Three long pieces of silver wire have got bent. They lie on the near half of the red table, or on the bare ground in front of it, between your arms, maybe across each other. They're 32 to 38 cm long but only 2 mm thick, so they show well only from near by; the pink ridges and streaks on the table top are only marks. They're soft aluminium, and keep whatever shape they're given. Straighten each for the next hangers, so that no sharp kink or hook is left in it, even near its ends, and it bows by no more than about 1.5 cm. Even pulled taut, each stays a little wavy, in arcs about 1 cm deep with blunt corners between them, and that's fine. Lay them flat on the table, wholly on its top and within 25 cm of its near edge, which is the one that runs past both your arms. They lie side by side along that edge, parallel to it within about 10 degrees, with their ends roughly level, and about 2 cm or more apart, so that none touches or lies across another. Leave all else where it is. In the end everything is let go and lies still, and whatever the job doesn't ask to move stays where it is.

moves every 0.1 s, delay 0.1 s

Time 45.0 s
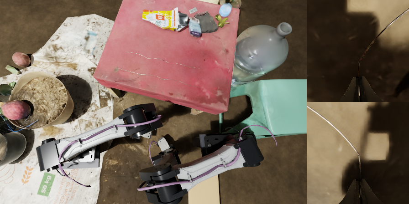C576 R528733216501600500585499553001 L480736251501600500471500404001

R498491500 L502490501
R498483500 L502482501
R499462500 L504461501
R498444498 L509445503
R497444497 L510446504
R495454497 L510456504
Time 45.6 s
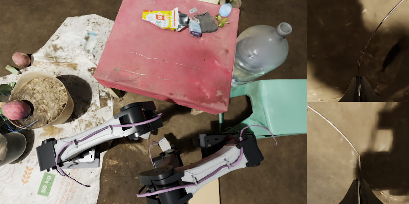C576 R529722217502600501585498553001 L478724251499600500471499404001

R495475497 L509477504
R496488497 L508490503
R496494497 L508496503
R496495497 L508497502
R496495498 L508498502
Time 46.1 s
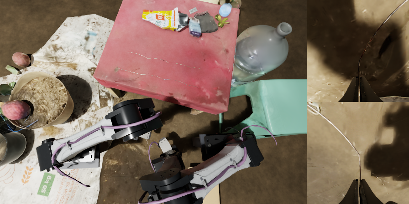C576 R529714217502600501585498553001 L478716251499600500471500404001

R496495498 L508498502
R496495498 L508498502
R496496497 L507498502
R495498498 L505499501
R495499499 L503499501
R495500500 L502500500
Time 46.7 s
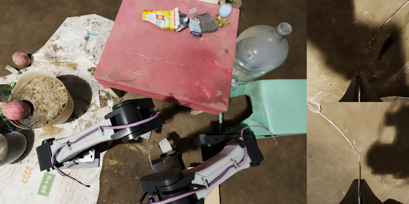C576 R529713216502600500585498553001 L479715251499600501471500404001

R496500499
R496500499
R496500499
R496500500
R497500500
R497500500
R498500500
R498500500
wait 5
R499490502 L499489501
R499479502500499500499 L498478501
R499457505500497500499 L496456504
R502442508501495499499 L491441504
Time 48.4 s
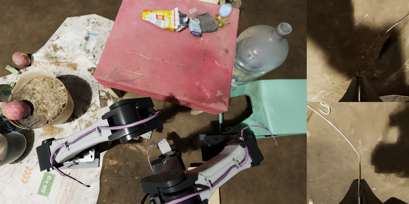C576 R526707216498600499584502553001 L481709252502600501471501404001

R506434513501493497499 L486433506
R508433515502492495499 L484432508500502502499
R511435520502491493499 L478434510499503504499
R514437523502490492499 L474435511499503506499
R517439528502488490499 L469437514498503508499
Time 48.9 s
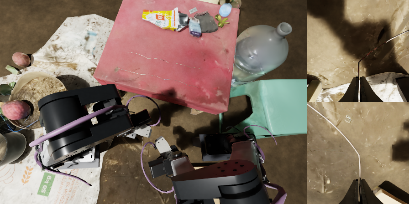C576 R521679220493600499582507557001 L480682256507600502472504404001

R520441531503487489499 L465440515497503509499
R521443535502486488499 L461443517497504511499
R521443536502485488499 L461444519496505511499
R520445539501484488499 L463446522496506512499
R520447540500483488499 L464447524495506512499
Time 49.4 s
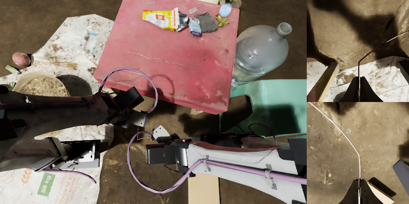C576 R518653234491600501576506564001 L476655268510599505473508404001

R521452544500481488499 L466453528494506512499
R523456547499480488499 L468457531494506512499
R525468543498480489499 L473470529494507511499
R526478537497480489499 L478480526494507511499
R526486531496481489499 L482489523493507510499
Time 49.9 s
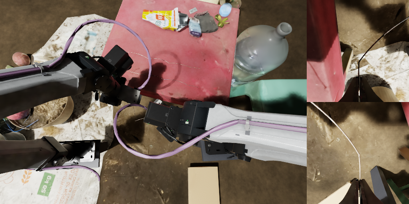C576 R519633256493600504568502574001 L471635285507600506472508404001

R523493517495484490499 L485497514494505509499
R522498519495485491499 L489501518495504508499
R522502523495486492499 L492504521496504508499
R524504530495486493499 L496506531496503507499
R519504522495488494499 L495506525497502507499
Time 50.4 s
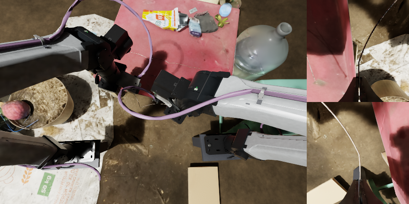C576 R526629272497600505558498582001 L471631297504600503467504406001

R519505520495487494499 L496506523497502507499
R520506522494486494499 L498507523497503507499
R523507529494486495499 L501508530497502507499
R520507522494488495499 L499508524497502506499
R519508520494486496499 L497509523497502506499
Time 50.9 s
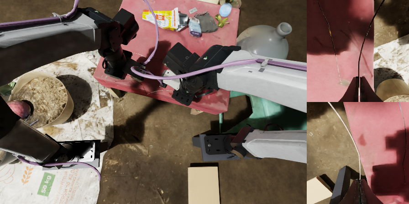C576 R532629284498600506551496586001 L475631307503600503466504406001

R520509521494485496499 L495510523497502507499
R520509523493485496499 L496511526497502506499
R523512526493485496499 L495513528497502506499
R522513523493483496499 L492514526497502507499
R519513515493485497499 L490513519497502507499
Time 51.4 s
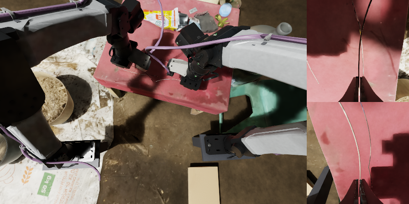C576 R540630299499600506538495592001 L479632319503600503465504407001

R517514511493486497499 L489515515497502507499
R515514507493486497499 L488515511497502507499
R514515507493488497499 L488516512497501506499
R513514505493489497499 L486516511497501506499
R511513502493491497499 L485515509497501507499
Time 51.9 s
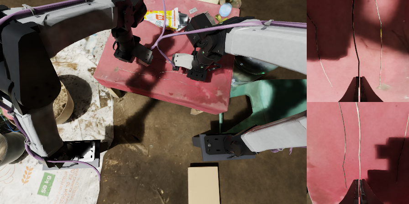C576 R545633307500600506526494596001 L481634325503600504463505407001

R509511498493493498499 L485514506497501507499
R509512496493494497499 L484515504496500507499
R509512496493495497499 L483516503496500507499
R510513496492495497499 L483517503496500507499
R511513497492495497499 L482517503496500507499
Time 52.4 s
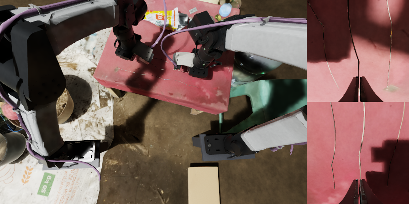C576 R546634310499600507520493598001 L481635327504600504462505408001

R511513496492495497499 L482517504496500508499
R510512494493496497499 L481516504497500508499
R508511491493497497499 L480515502496500508499
R507510490492498497499 L479514500496500508499
R507510490492499497499 L479514500496499508499
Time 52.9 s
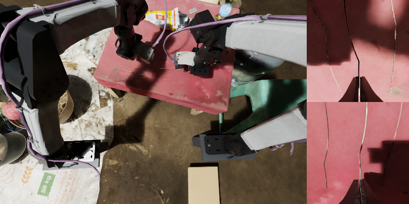C576 R547635312499600507516493598001 L482635328504600504461505408001

R507510490492500497499 L479514500496499508499
R507509489492500497499 L480514499496499508499
R508507490493500497499 L481511497497499508499
R509504491495500497499 L483506497498499507499
R510501493496500496499 L484502497499499507499
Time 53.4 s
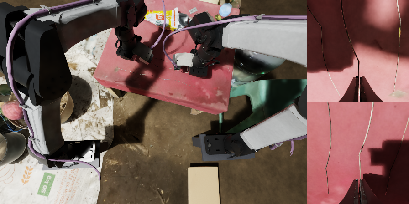C576 R546637311498600503515497599001 L481638328503600502461503408001

R510501493497501496499 L485502498499499506499
R510501493497501496499 L486502499499499506499
R510502493497501496499 L487502499499499506499
R510502494498501496499 L487502500500499505499
R510502494498501496499 L488502501500499505499
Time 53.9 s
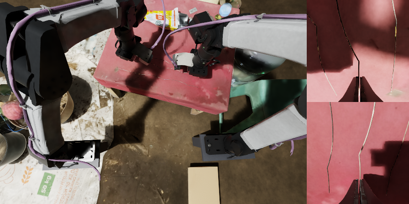C576 R546637311497600502515498599001 L480639327502600501461501408001

R510502494498501495499 L488502501500499505499
R510502494498501495499 L488501501501499505499
R510502494498501495499 L488501502501499505499
R510502494498501495499 L488502502501499505499
R510502494498501495499 L489502502501499505499
R511502494498501495499 L489502502501499505499
R511502494498501495499 L489501502501499505499
R511502494498501495499 L489501502501499505499
R510502494498501495499 L489501502501499505499
R513509493498505495499 L486507503501494505499
R516515493498510495499 L484513504501490505499
R515518492498510495499 L484515504501490505499
R515519492497508495499 L485517504501492505499
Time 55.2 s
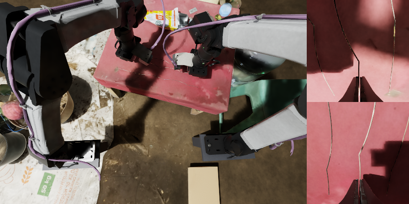C576 R546638311496600503518498598001 L480640327502600500463500407001

R516516492497506494499 L485514504501494504499
R516513492497505494499 L486511505502494504499
R511512492498505495499 L491510504501495503499
R507513493498505496499 L496510502501495503499
R503512494498504497499 L500510501501496502499
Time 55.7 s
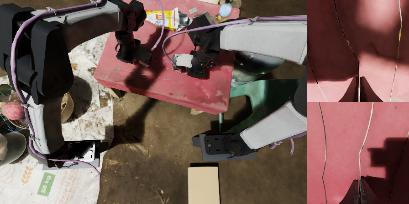C576 R546641311496600503520498598001 L480643327501600499465499406001

R498511495498504497499 L505509500501496501499
R499509495498503497515 L505506501501496500515
R500506496499503497515 L505504502502497500515
R500504497500502498511 L507501502502498499511
R488501503503501504500 L521501500502499493500
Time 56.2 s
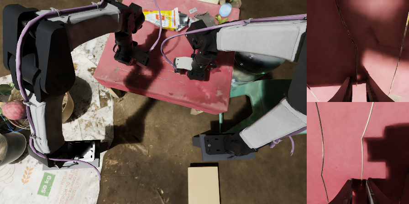C576 R550643309504600498523501597015 L473645327492600499469496405015

R481502506504501507500 L533501497501501489500
R479502506504501509500 L539501497501501487500
R481495507504501509500 L536495498501501487500
R483488507504500508500 L533488498501501487500
R491473505503499506505 L520474502500500488500
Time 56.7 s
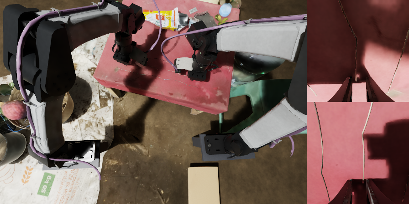C576 R550644308504600498525501597015 L473645327489599500470496405015

R499458504504499505505 L508459506500500489500
R510445503505499505511 L494445510501500489513
R519440503505499505509 L481437513502500490513
R528443499504498504513 L471432513502501490515
R530447495502497503509 L470431513502502490508
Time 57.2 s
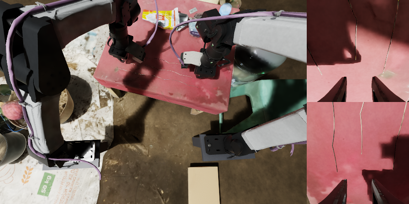C576 R556628307502600500527500596031 L467634330491600498472496404031

R522457494501496503509 L480441509502504491508
R515465496502495503500 L489452504501504491500
R505476499502495503500 L500466498501505491500
R499484502503496503500 L507474497501504491500
R495487505504496504500 L511477499502503491500
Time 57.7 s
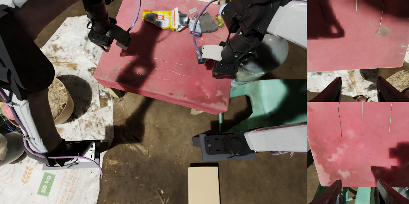C576 R564619304503600496526503596039 L458624332492600497471495404039

R494488508505497504500 L511478501503502491500
R494488509505497504500 L512478503504502490500
R494488510506498504500 L512478504504502490500
R494490509505498504500 L511480504504502491500
R496493506504499503500 L509484503504501493500
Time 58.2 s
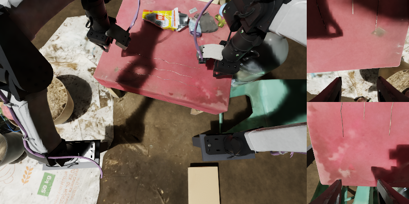C576 R564617304501600498524502597039 L459621332495600497470496405039

R498497504 L505493501501500496500
R499500503 L503501500
R500501503 L501505500
R500501502 L499506500
L499506500
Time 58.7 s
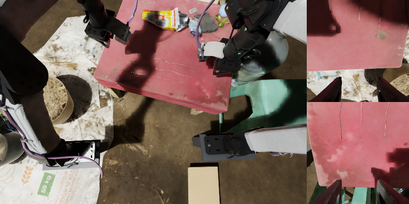C576 R563616305499600501523500597039 L461617332501600501469501405039

L499506500
L499506500
L499506500
L499505500
L499505500
L499503500
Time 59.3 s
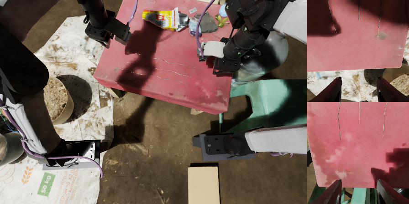C576 R563616306499600501523499597039 L461618332500600500469500405039

hold
hold
hold
hold
hold
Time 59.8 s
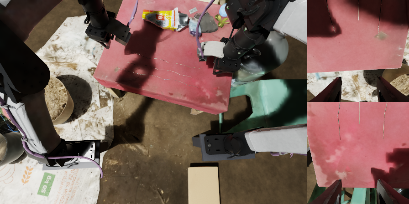C576 R563616306499600501523499597039 L461618332500600499469499405039

hold
hold
hold
hold
hold
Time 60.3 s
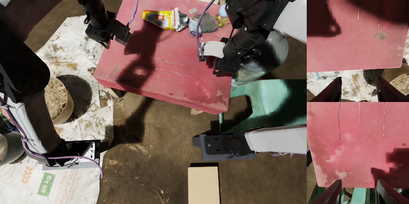C576 R563616306499600501523499597039 L461618332500600499469499405039

hold
hold
hold
hold
hold
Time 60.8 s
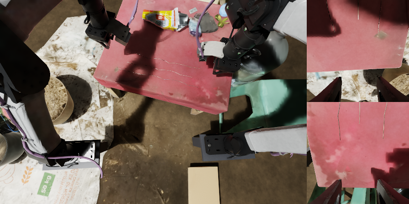C576 R563616306499600501523499597039 L461618332500600499469499405039

done
